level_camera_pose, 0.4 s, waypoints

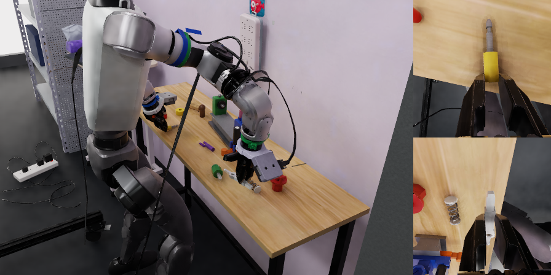R 88 511 723, -11 99 13, -85 -3 -52, 11. L -143 571 1096, 28 92 27, 68 0 -73, 15. Camera 585, 0 48 88, 100 0 0
R522628431489599513415497448011 L464643524528592527568500427015

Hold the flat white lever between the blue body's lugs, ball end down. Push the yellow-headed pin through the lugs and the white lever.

R523627430490599511415497447000 L464643524528592527568500427000
